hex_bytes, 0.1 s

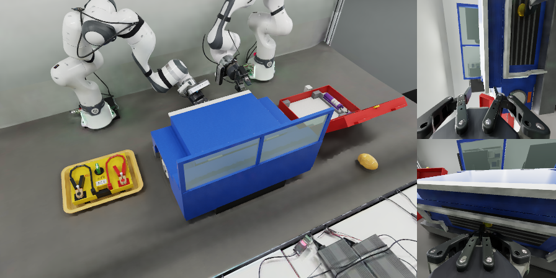R 12 948 1073, 58 47 -66, -76 2 -65, 0. L 189 832 1157, 43 13 -89, -6 99 11, 58. Camera 1077, 0 71 70, 100 0 0

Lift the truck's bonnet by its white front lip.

8007FB801800800800FFF8057FC80180080080051D
